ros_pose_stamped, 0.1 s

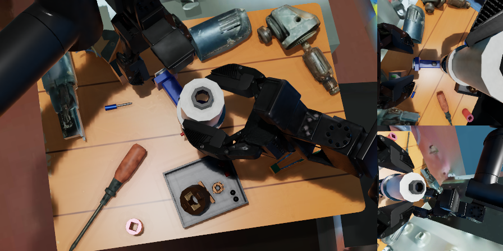R 390 30 202, 32 80 -50, 93 -37 0, 65. L 479 96 87, -19 -17 -97, -66 75 0, 56. Camera 192 28 1016, 19 1 -98, 7 -100 0
right_pose: {position: {x: 0.3902, y: 0.0302, z: 0.2020}, orientation: {x: -0.716, y: -0.487, z: -0.413, w: 0.280}}
right_gripper: {position: 0.0650}
left_pose: {position: {x: 0.4788, y: 0.0959, z: 0.0869}, orientation: {x: 0.349, y: -0.928, z: 0.048, w: 0.122}}
left_gripper: {position: 0.0561}

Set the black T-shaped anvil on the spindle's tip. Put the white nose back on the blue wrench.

right_pose: {position: {x: 0.3903, y: 0.0300, z: 0.2019}, orientation: {x: -0.716, y: -0.487, z: -0.414, w: 0.281}}
right_gripper: {position: 0.0522}
left_pose: {position: {x: 0.4814, y: 0.0959, z: 0.0831}, orientation: {x: 0.329, y: -0.937, z: 0.040, w: 0.112}}
left_gripper: {position: 0.0574}
